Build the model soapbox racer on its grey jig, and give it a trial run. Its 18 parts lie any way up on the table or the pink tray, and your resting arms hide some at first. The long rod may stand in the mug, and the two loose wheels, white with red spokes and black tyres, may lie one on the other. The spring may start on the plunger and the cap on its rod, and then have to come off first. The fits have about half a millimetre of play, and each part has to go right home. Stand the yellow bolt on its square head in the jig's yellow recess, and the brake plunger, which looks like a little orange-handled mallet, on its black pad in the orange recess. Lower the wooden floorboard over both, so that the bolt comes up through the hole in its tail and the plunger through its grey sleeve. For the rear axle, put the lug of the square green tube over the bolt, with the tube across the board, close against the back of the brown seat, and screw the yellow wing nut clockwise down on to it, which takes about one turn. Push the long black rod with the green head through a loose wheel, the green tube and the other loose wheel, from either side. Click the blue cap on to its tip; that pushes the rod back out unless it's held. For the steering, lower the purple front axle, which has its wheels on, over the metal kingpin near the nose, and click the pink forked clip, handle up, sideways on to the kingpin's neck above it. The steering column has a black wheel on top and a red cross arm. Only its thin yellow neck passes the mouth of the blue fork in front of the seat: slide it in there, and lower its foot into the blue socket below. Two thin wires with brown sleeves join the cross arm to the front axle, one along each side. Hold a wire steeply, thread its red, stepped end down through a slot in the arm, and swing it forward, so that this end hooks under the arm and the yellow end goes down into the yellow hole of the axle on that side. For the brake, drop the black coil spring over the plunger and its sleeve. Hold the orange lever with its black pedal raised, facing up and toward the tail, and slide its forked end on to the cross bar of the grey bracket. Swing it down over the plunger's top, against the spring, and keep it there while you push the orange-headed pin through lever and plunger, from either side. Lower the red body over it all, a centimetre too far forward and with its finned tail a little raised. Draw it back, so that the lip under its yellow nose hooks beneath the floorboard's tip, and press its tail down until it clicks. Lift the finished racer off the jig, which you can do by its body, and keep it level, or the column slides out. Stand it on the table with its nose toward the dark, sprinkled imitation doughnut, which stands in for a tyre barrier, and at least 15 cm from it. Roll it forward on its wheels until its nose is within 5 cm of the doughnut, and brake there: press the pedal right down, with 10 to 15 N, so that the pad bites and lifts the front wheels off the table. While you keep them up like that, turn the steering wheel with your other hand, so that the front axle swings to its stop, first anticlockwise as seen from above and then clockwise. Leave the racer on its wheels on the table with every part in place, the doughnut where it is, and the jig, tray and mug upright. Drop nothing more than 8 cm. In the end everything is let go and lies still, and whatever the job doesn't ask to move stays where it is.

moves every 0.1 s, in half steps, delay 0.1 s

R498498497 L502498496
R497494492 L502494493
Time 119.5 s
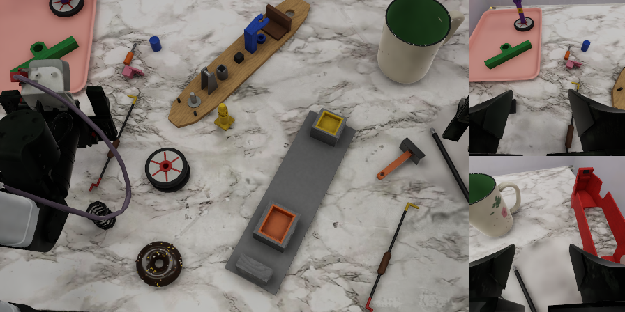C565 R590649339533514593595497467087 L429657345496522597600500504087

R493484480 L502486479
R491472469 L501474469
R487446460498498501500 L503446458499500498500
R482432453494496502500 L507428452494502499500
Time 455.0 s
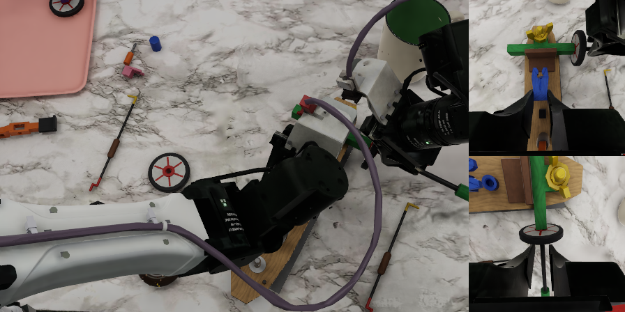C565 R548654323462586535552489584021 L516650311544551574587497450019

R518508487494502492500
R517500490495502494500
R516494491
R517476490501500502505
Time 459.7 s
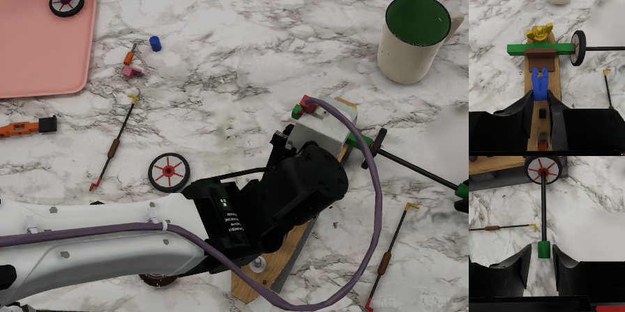C565 R572657308421546541552512585033 L516650311545551574587497450019

R499500506
R501498504
hold
R501498502500500500474
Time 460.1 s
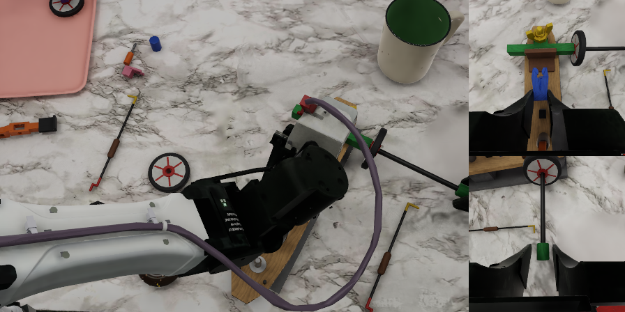C565 R572657309421546541552512585033 L516650311545551574587496450019

R501498502500500500474
R501498502500500500481
R501498502500500500490
R501498502500500500490
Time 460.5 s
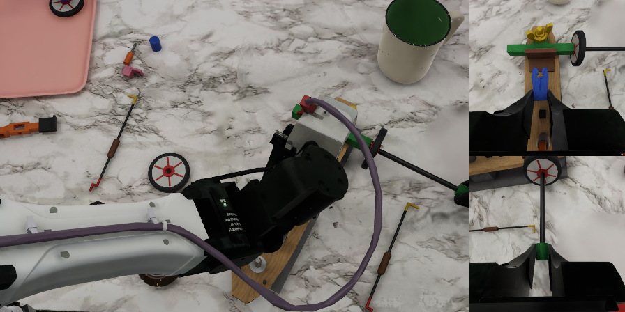C565 R572657309421546541552512585018 L516650311545551574587496450019

R501498502500500500490
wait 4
R498498501
R497496502499500498490
R492494506498502497490
R484494509
R481494514501500494490
R476494515502498493490
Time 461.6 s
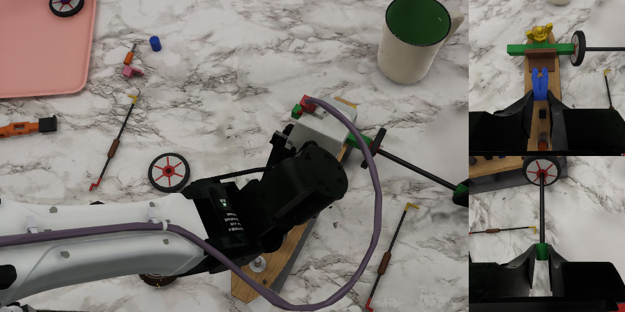C565 R571657309422547541552514584018 L516650311545551574587497450019

R477496512
R477498510
R477500510
R478502507
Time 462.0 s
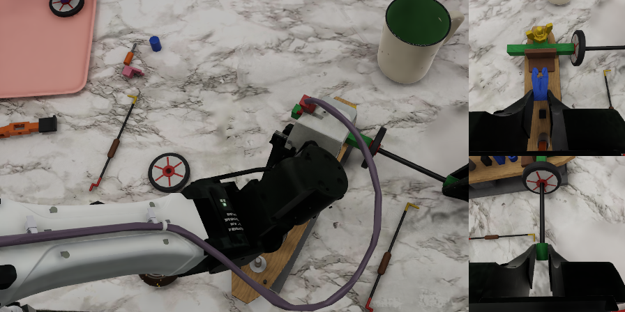C565 R567656312422548540552514585018 L516650311545551574587496450019

R482502506
R484502505
R484502505
R486502505505502496490
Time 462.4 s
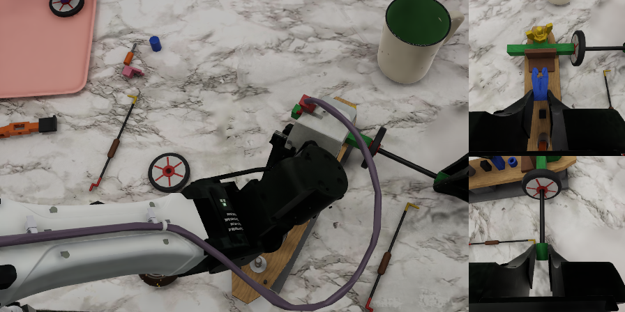C565 R565656313422548539552515584018 L516650311545551574587496450019

R490500503505502496490
R491500502505502496490
R494500499505502496490
R497502500506502495490
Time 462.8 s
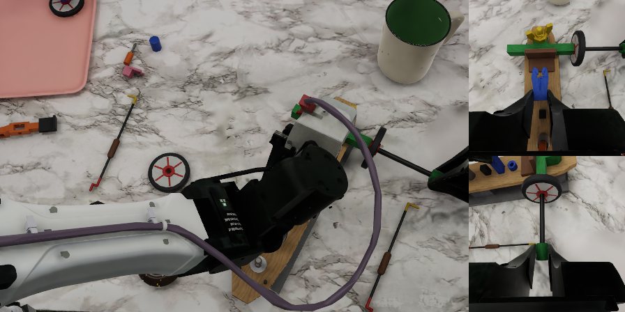C565 R563656314422548540552515584018 L516649311545551574587496450019

R497502500505500496490
R497500500505500496490
R497500500505500496490
R497500500505500496490
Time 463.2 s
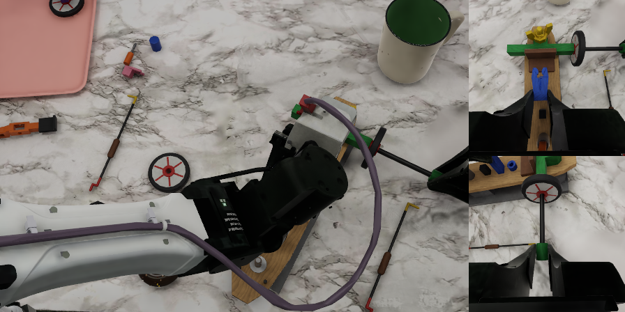C565 R563656314422548540552515584018 L516649311545551574587496450019

hold
hold
hold
hold
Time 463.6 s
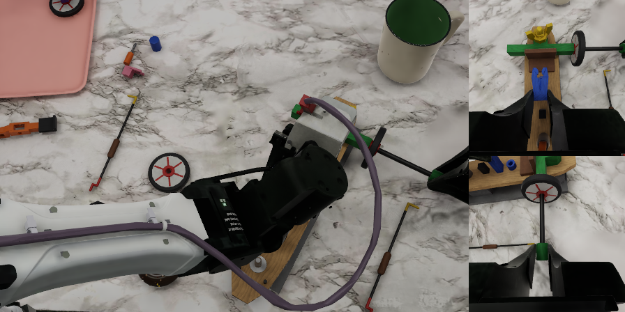C565 R563656314423548541553512584018 L516649311545551574587496450019

hold
R494500502
R491500504
R483500510
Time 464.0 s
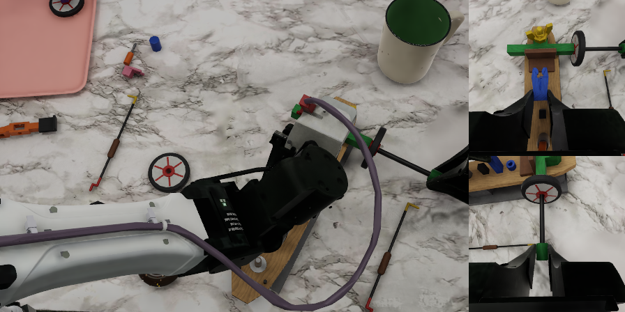C565 R562656314423548541553512584018 L516649311545551574587496450019

R475500514
R470500517
R467500520
R466500521
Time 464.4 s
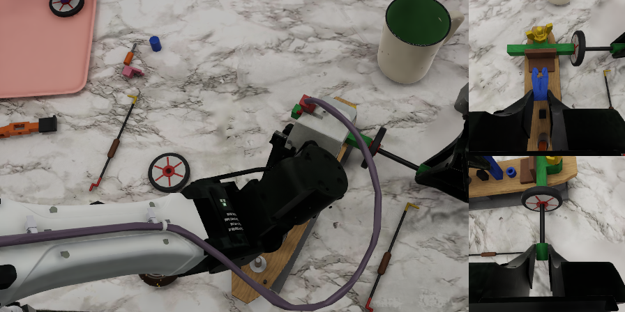C565 R558656317423548541552511585018 L516649311545551574587496450019

R466500521
R466500521500502503490
R467500523
R476500515
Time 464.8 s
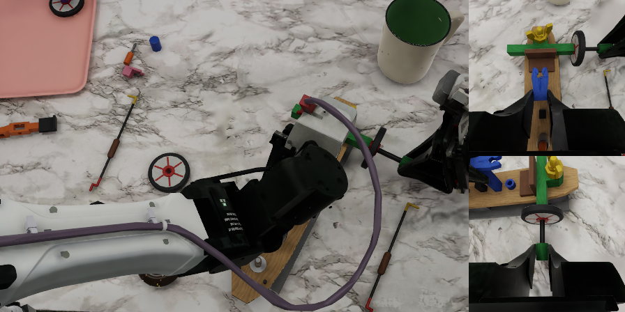C565 R553656320423549541552511585018 L516649311545551574587496450019

R479500516
R480500513
R478500517
R481500514
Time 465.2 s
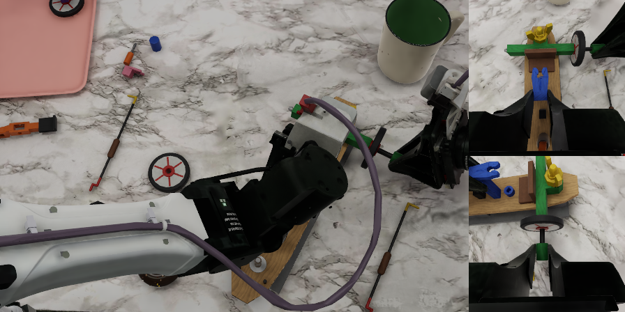C565 R550656322424549542553511584018 L516649311545551574587496450019

R481500514
R482500513
R482500513
R482500513
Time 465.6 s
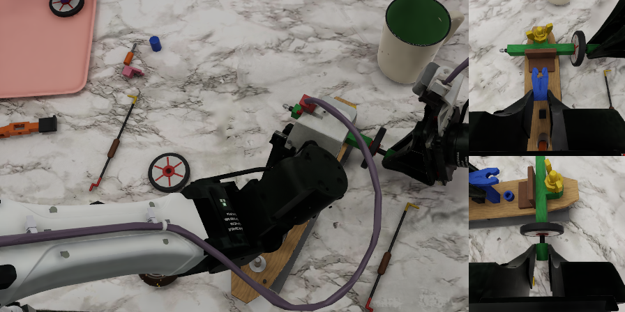C565 R548656323424549542553511584018 L516649311545551574587496450019

R484500512
R486500511
R488500511
R490500510
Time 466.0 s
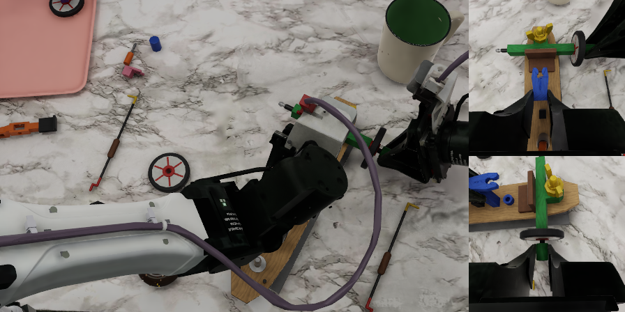C565 R546656324424549542553511584018 L516649311545551574587497450019

R492500509
R493500508
R493500508
R493500508
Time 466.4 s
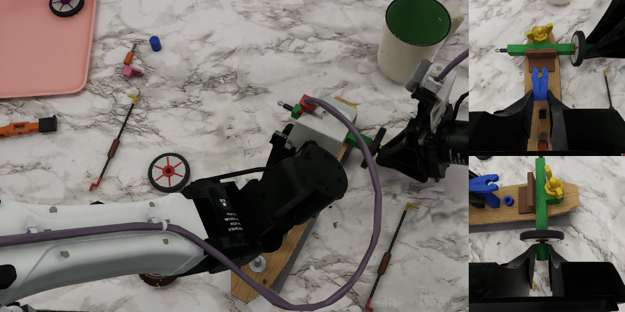C565 R546656324424549542553511584018 L516649311545551574587497450019

R495500506
R498498504
R498498504
hold
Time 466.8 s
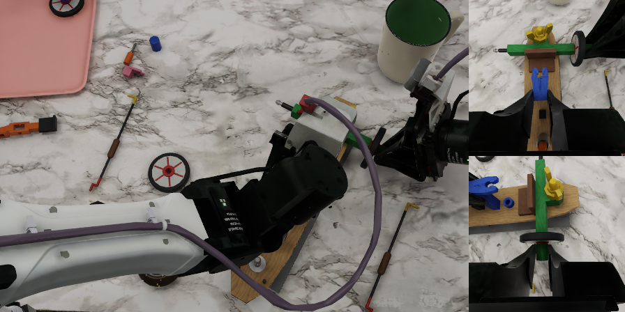C565 R545656325423548542553512584018 L516649311544551574587497450019

hold
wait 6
L502500499499500498516
L502500499499500498516
L502500499499500498515
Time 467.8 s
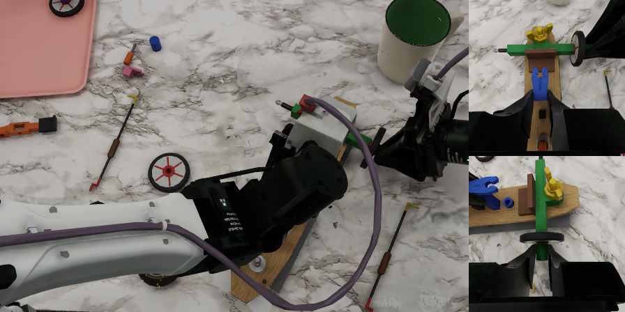C565 R545656325423548542553512584018 L517649311546550574586495450026

L492508499
L489510498499500508500
L489510498499500508500
L489512498499500508500
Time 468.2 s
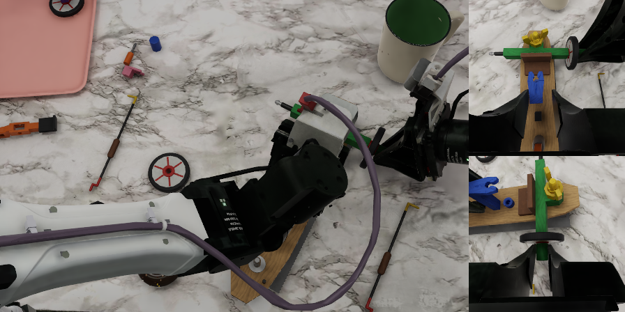C565 R545657325423548542553512584018 L518648311547549574586493450035

L490510497500500507500
L491508494500502507500
L490500490500502507500
L488490487500500507500
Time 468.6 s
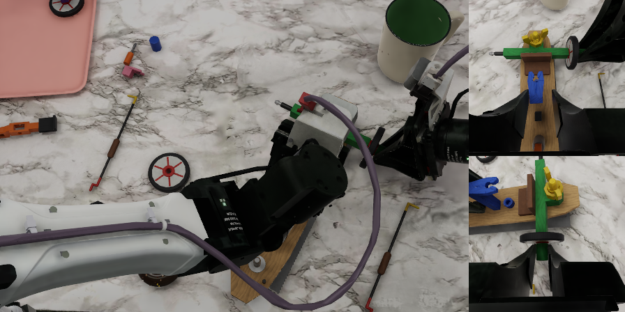C565 R545657325423548541553513584018 L518648311547549574586493450035

L481474482500500507508
L476460478499498506508
L460450483499488506517
L442446489499480506512
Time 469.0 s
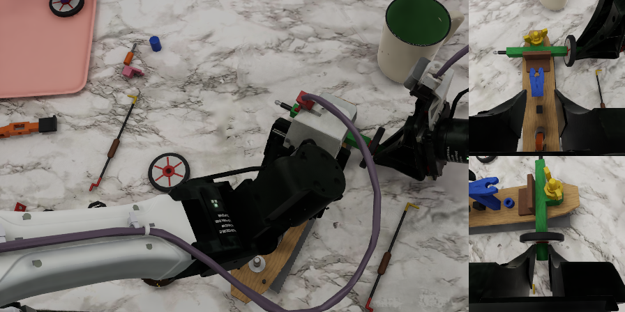C565 R545656325423548541553513584018 L516644309547549573586493449044

L411458502499460506519
L386474511499446508511
L362490519497426510518
L344500523496412511511
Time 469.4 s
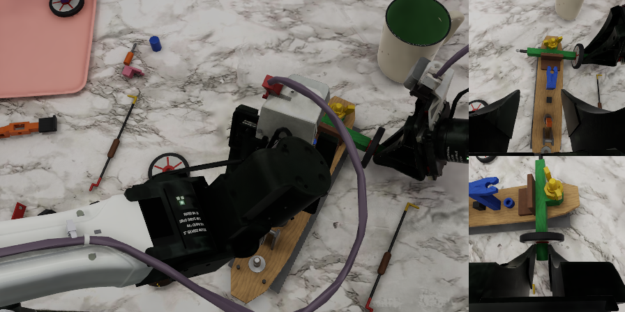C565 R545656325423548541553513584018 L507634308537549579592491462065

L334516525496402511518
L324532525498398511511
L327562523500404513508
L338588517501412514500
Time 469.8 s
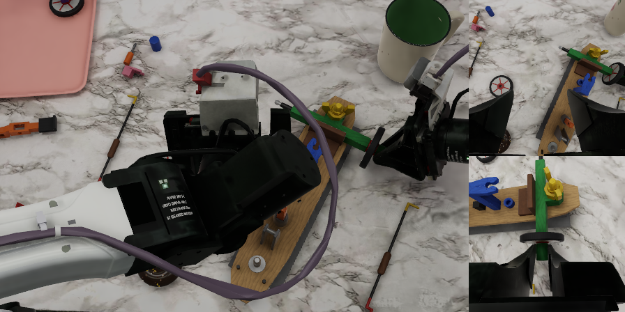C565 R545656325423548541553513584018 L492633311504552585599489502084

L364614513500430517500
L379634506499444518500
L397628500500460520500
L414608500500470517500
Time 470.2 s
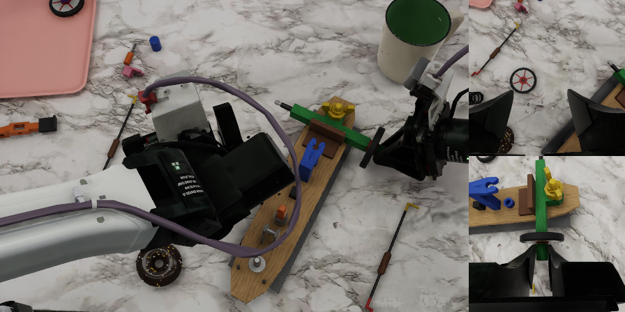C565 R545656325423548541552513584018 L478647314475554580593490535084

L441574505505478514500
L455552504507484512500
L462534503507490512500
L463528498505494516500
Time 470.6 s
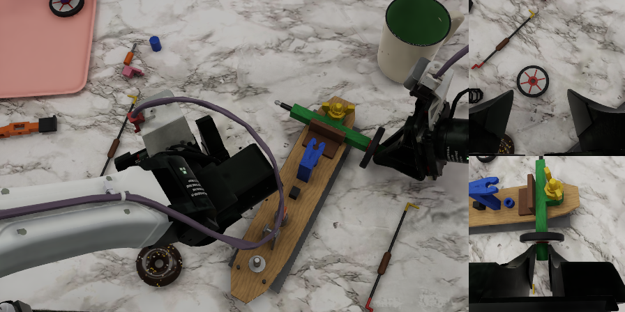C565 R545656325423548541552513584018 L474656315468555577589490544084

L462522496503494518500
L462520496502494519500
L462520496502496519500
L462520496501496522500
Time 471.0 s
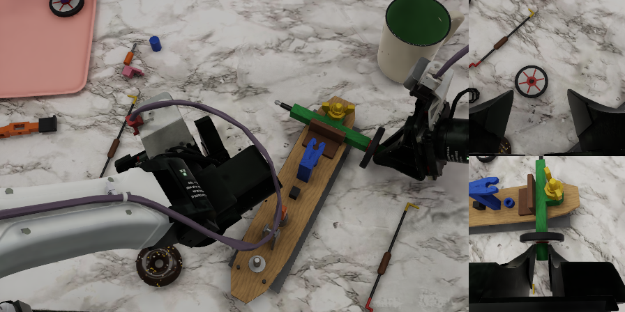C565 R545656325423548541552513584018 L474657315468554578589488545084

L464520495500496520500
L475512496501498514500
L485504496499498508500
L492498499
